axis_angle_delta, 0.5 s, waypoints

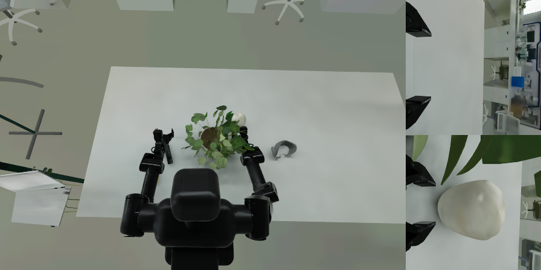R 551 -279 41, 76 9 -64, 12 -99 0, 61. L 530 231 157, 92 -4 -40, -4 -100 2, 95. Camera 41 -24 1403, 34 0 -94, 1 -100 0

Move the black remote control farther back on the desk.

right position: -4.4 1.1 2.1; rotation: -0.12 0.11 0.99 36.0; gripper: 8.0
left position: -12.6 -2.4 -6.6; rotation: -0.11 0.85 0.52 26.1; gripper: 7.1
